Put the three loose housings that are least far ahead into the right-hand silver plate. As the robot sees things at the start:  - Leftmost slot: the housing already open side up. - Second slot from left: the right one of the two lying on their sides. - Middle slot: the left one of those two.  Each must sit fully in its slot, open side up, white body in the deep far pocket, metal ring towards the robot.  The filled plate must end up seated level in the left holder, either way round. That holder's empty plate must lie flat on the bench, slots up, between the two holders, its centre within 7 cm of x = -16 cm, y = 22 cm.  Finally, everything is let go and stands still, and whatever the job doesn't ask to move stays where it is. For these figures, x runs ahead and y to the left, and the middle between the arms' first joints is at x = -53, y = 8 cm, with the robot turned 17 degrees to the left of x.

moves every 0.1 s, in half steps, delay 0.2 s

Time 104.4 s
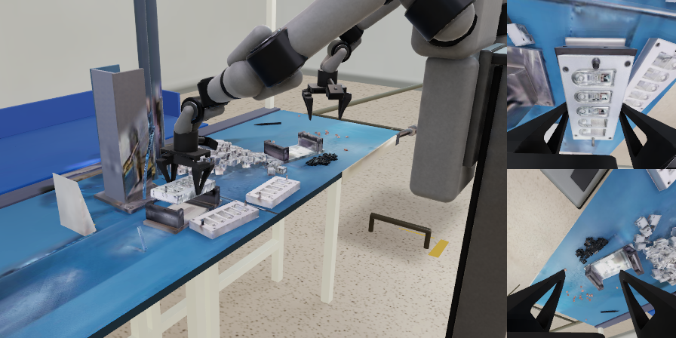C521 R553599605500600500401500490086e616491583 L459620519495599491587500451076e508532457

L504502505
L505502503
L505502503
L505502503
L505502503
L505502503
L505502503
L504502502
L505502503
L504502502
L503502504
L502504501505502496490
L501508498508502493490
L499510497511500492490
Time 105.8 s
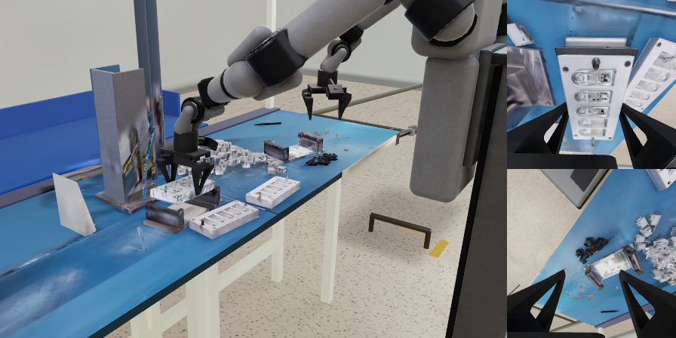C521 R553599605500600500401500490086e616491583 L459620519494599491587500451076e509532457

L502512496513500493490
L502510496510500494490
L500510496505500496490
L497510496
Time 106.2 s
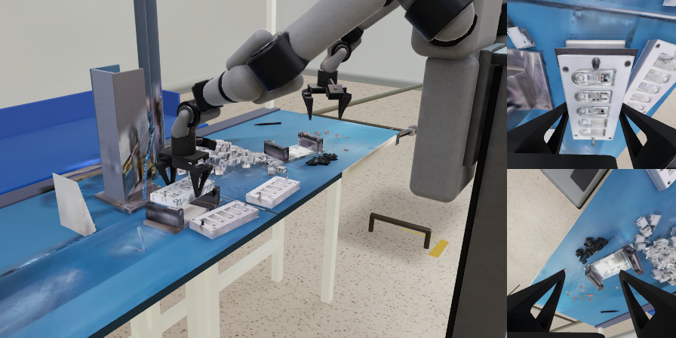C521 R553599605500600500401500490086e616491583 L459622518499600498587500450076e509533455

L497510494
L497510496
L496510495
L496510495
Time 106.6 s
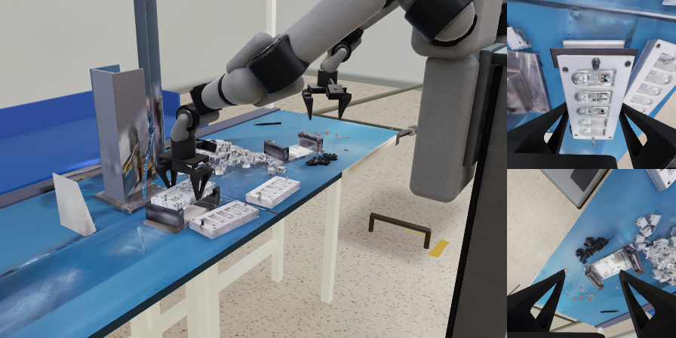C521 R553599605500600500401500490086e616491583 L459623518500600498586499450076e509534455

L497508496
L497504496
L497504496
L496504495
